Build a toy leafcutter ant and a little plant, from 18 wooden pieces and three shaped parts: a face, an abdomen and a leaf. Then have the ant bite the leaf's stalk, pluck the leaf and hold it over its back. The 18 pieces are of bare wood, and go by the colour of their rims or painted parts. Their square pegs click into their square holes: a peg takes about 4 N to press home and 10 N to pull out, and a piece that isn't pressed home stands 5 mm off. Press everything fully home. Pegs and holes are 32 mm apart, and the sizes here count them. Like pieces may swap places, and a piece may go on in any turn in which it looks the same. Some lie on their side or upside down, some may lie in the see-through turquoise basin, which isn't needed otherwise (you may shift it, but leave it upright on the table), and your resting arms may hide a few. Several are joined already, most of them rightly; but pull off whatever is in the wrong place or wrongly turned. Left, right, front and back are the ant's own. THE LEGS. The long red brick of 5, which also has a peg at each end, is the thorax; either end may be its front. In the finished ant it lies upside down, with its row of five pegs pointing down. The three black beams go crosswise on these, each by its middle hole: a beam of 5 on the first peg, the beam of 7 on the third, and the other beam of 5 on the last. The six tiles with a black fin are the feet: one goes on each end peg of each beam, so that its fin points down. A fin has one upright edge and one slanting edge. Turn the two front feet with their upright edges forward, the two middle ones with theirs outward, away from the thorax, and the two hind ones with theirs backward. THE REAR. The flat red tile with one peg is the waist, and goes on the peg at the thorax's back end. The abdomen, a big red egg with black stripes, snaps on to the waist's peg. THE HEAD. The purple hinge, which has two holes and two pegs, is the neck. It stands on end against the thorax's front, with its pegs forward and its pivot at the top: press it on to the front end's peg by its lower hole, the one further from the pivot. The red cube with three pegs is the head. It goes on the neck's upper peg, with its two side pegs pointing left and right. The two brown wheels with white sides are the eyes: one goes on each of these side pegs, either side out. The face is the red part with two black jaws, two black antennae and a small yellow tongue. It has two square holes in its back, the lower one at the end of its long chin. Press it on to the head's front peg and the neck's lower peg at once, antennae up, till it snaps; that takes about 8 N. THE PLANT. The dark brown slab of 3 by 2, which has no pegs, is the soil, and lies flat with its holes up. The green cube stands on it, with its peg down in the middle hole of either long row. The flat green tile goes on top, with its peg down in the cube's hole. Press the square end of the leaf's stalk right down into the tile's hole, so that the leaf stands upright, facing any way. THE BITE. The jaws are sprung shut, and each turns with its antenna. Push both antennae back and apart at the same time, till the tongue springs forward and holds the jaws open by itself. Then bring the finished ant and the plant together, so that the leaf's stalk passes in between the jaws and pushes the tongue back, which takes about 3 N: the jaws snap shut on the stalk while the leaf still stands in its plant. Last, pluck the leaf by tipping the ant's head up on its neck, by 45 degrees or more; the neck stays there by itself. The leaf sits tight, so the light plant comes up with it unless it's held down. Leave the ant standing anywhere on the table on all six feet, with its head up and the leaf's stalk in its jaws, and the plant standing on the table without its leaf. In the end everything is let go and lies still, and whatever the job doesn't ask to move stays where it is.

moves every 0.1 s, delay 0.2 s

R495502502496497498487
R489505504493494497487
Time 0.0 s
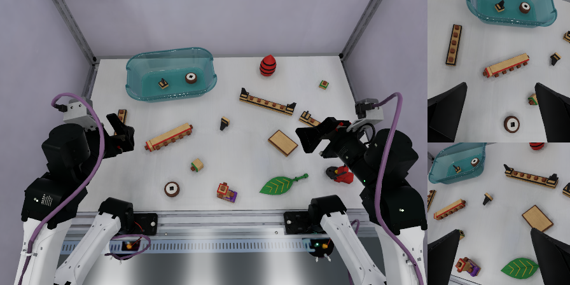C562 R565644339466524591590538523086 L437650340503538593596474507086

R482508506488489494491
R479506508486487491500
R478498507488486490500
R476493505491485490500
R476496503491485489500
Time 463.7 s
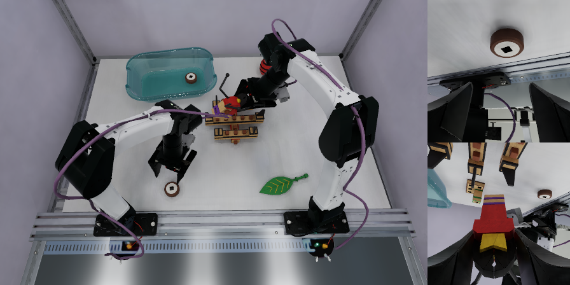C562 R521673378452588501524515404044 L464703324488597478593503464071

R488481496497508515490 L505508493498500498500
R487485494494510517490 L505501493497500498500
R488485493494509517490 L503499492496500499500
R489484494494509516490 L502498490496500499500
R489481496496507515490 L501497489495500500500
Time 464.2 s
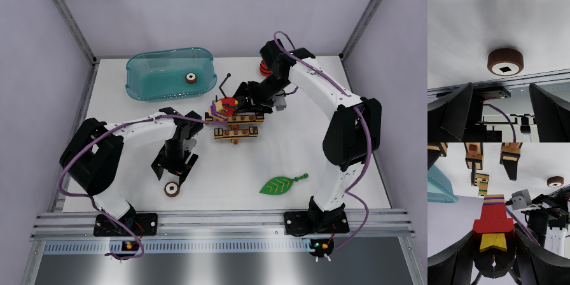C562 R519676377444583500513509401044 L465708325490598480593502463071

R490481496497507514490 L501497489495500500500
R490481495496506514490 L501497489495500500500
R491482495496506514490 L501497489495500500500
R491481495496505513490 L501497489495500500500
R492479496498504511490 L501497489495500500500
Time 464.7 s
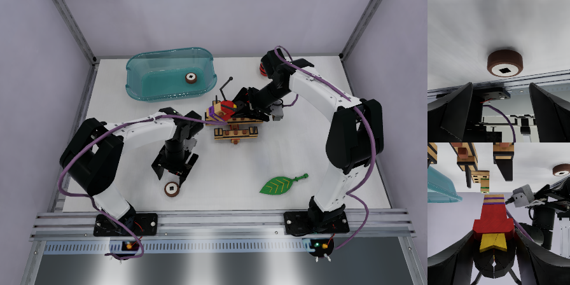C562 R518679376437578498505502400044 L466708325490598481593502463071

R493476497500502510490 L500497489495500500500
R494475497501501509490 L500497489495500500500
R495475496501501508490 L499497491496500501500
R495477496501501507490 L498497492496500501500
R495477495501501507490 L498497492496500501500
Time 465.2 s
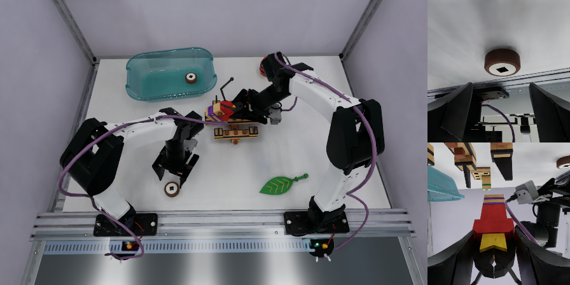C562 R517679376434575498502500400044 L466708324491597480593501463071

R495477495501500507490 L498497492496499501500
R496478495501500507490 L498497493497499501500
R496478495501500507490 L497498493497500501500
R496478495501500507490 L497498493497500502500
R496478495501500507490 L497498493497500502500
R495478495501500506490 L497497493497499501500
R495478495501500506490 L497497494497499501500
R496480495501500506490 L497497494497499501500
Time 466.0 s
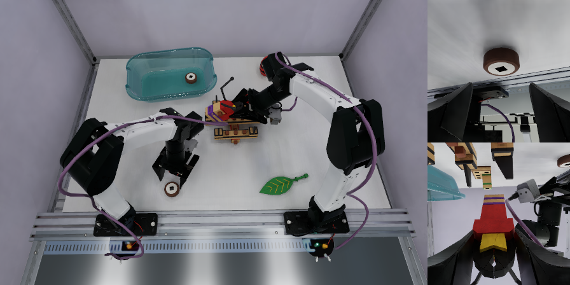C562 R517679376434575499502500400044 L466708324491597479593500463071

R496483496501500505490 L497497493497499502500
R496486496500500505490 L497498493497500502500
R497486497500500504490 L497497493497499501500
R497486497500500504490 L497497494497499501500
R497486497500500504490 L497498494497499501500
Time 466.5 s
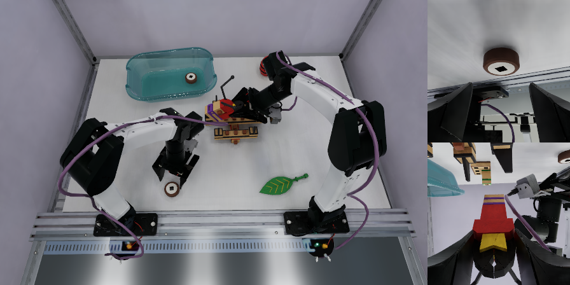C562 R517677376433574499502500400044 L466708324491597479593500463071

R497487497500500504490 L497498493497499502500
R497487497500500504490 L498498493497500501500
R497486497500500504490 L497497493497499501500
R497487497500500504490 L497498494497499501500
R497487497500500504490 L497497494497499501500
R497486497500500504490 L498497494497499501500
R497486497500500504490 L497506492497500501500
R497486497500500504490 L497513491497500501500
R497487497500500504490 L496518491497499501500
R497487497500500504490 L499516494
R497487497500500504490 L502514497
R498488497501500503490 L503511498
R498489498501501503490 L503510497
R498489498 L502510497
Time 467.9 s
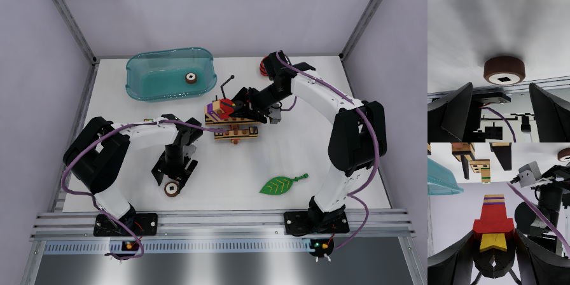C562 R516676375432573499502500400044 L465715322490597477593501463071

R498490498 L502509496
R498492498 L502508496
R498493498 L502507496
R498494498 L502505497
R498494498 L502503497
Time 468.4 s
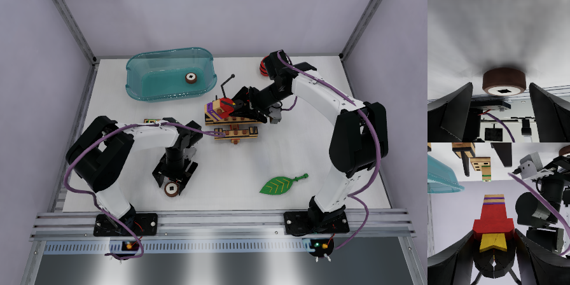C562 R516675375431572500501501400044 L465718321490597477593501463071

R498495498 L502501497
R498495498 L501500497
R498495498 L501500496
R498495498 L501500496
R498495498 L501499496
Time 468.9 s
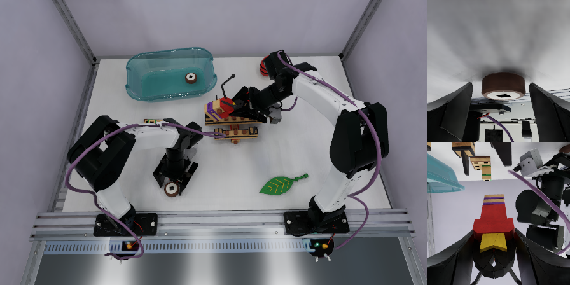C562 R516675375431572500501501400044 L465719322490597478593501463071

R498495499 L500499496
R498496499 L500499496
R498496499 L500499496
R498497499 L500499496
R498497499 L500499496
R498497499 L500499496
R498497499 L500500496
R498497499 L500500497
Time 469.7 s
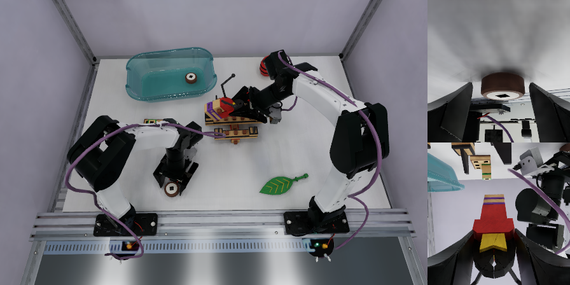C562 R516674375431572500501501400044 L465719321491597477593500463071

R498497499 L499499497
R499497499 L499499498
R499498499 L499499498
hold
hold
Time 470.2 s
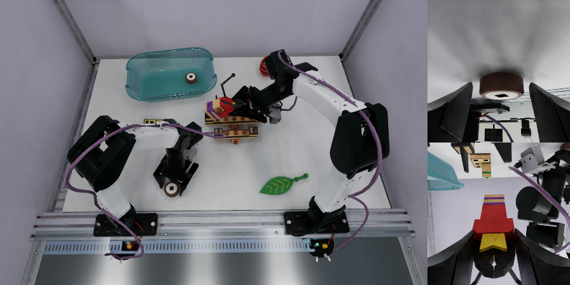C562 R516674375430571500501501400044 L465719321491597477593500463071

hold
hold
hold
hold
hold
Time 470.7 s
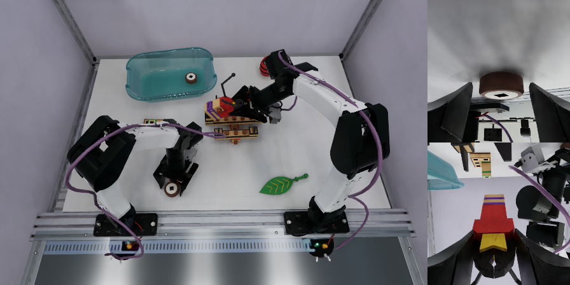C562 R516674375430571500501501400044 L465719321491597476593500463071

hold
L500500501500500500466
L500500501500501500466
L500500501500501500475
L500500501500500500487
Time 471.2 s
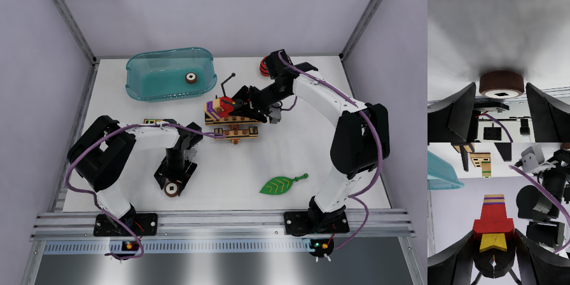C562 R516674375430571500501501400044 L465718320491597476593500464052

L500500501500500500487
L500500501500500500487
L502480503502501499490
L504459505503500497490
L508451511509498497490
L514450519516495497490
L516468522520491498490
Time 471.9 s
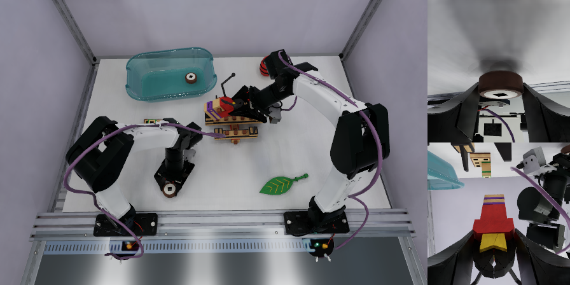C562 R516674375430571500501501400044 L465712320490597476593500464052

L514486523522488500490
L515497527524485500490
L520501533527483497490
L523502535528482494490
L523502535529482493490
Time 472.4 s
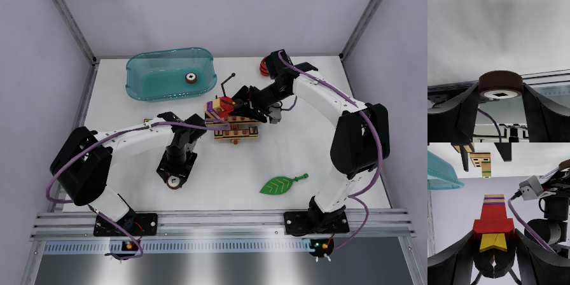C562 R516674375430571500501501400044 L471706325493600497597506477052

L524498536529482491490
L527495538529481489490
L529490539529481487490
L529488539528480486490
L529485538527480485490
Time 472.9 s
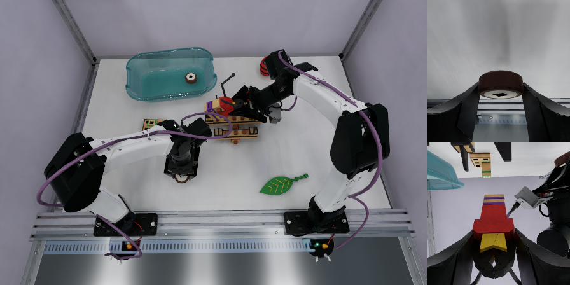C562 R516674375430571500501501400044 L476708331496598518600505495052

L529482537527480484490
L530479537526480482490
L530476536526480481490
L530473536525480479490
L529470535525480478490
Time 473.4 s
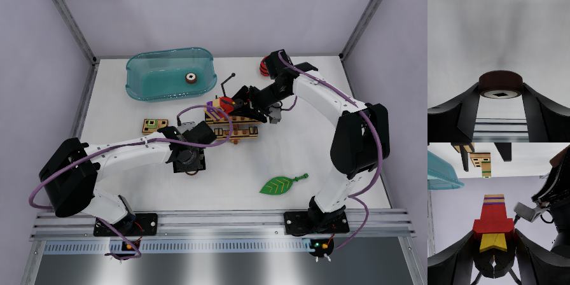C562 R516674375430571500501501400044 L485706338503592539599491514051

L529467533524480477490
L528465532524480476490
L528462531523481475490
L526460530523481475490
L525457529522481474490
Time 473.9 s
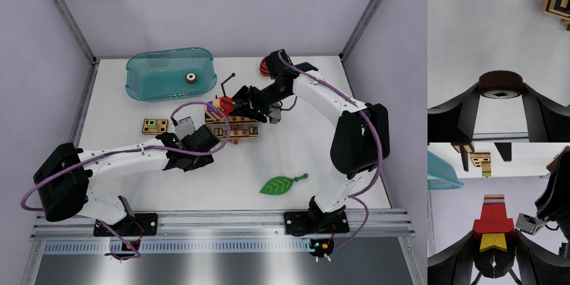C562 R516674375430571500501501400044 L492701343511582557591469528051

L524455528521481472490
L522454526520481471490
L520452524519481471490
L519450522518481470490
L518449521518481469490
